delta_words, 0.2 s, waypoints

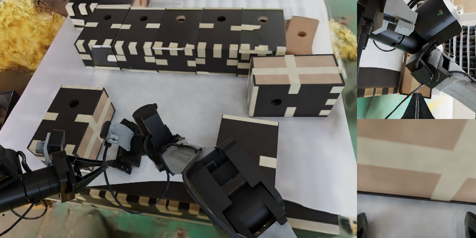R -261 639 377, -90 38 20, 14 -16 98, 89. L -222 503 254, 80 37 47, 39 -92 6, 0. Camera 659, -9 81 58, 99 11 0

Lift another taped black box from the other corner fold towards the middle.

R right 32 up 51 away 16 tipaway 4 cw 2 open 1 L right 27 down 10 near 14 tipnear 2 cw 5 tipleft 2 open 1
